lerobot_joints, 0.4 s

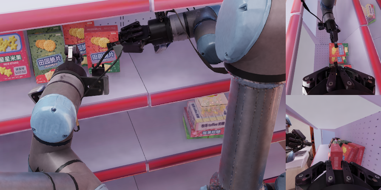R joints 78 -82 118 -128 -13 94, 554 -2 105, 22 95 -22, 97 -23 0, 32. L joints 23 -114 153 -199 -40 -104, 438 108 144, 94 -26 -21, -20 6 -98, 0. Camera -358 173 661, 75 -22 -63, -28 -96 0
{"right_j1.pos": 77.5, "right_j2.pos": -82.5, "right_j3.pos": 117.5, "right_j4.pos": -128.4, "right_j5.pos": -12.6, "right_j6.pos": 94.1, "right_grip.pos": 36, "left_j1.pos": 23.2, "left_j2.pos": -114.1, "left_j3.pos": 152.6, "left_j4.pos": -199.5, "left_j5.pos": -40.4, "left_j6.pos": -104.0, "left_grip.pos": 0}

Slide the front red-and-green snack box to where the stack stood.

{"right_j1.pos": 58.6, "right_j2.pos": -93.4, "right_j3.pos": 121.4, "right_j4.pos": -96.1, "right_j5.pos": -13.5, "right_j6.pos": 68.3, "right_grip.pos": 0, "left_j1.pos": 23.2, "left_j2.pos": -114.1, "left_j3.pos": 152.6, "left_j4.pos": -199.5, "left_j5.pos": -40.4, "left_j6.pos": -104.0, "left_grip.pos": 1}
